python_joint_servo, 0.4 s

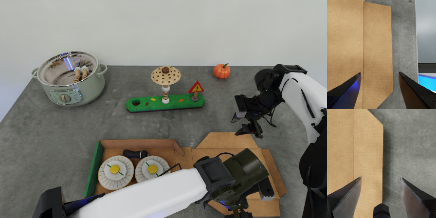R joints -5 128 114 -75 -19 -96, 447 -290 66, 2 33 -95, 100 0 2, 48. L joints -67 135 121 -49 9 21, 198 -230 71, -1 -46 -89, -100 -1 1, 48. Camera 73 -34 605, 65 0 -76, 0 -100 0
right.servo_j([-0.088, 2.235, 1.995, -1.301, -0.336, -1.675])
right.gripper.move(0.048)
left.servo_j([-1.169, 2.365, 2.110, -0.859, 0.162, 0.364])
left.gripper.move(0.048)

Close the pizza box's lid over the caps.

right.servo_j([-0.088, 2.231, 1.981, -1.323, -0.351, -1.677])
right.gripper.move(0.049)
left.gripper.move(0.049)
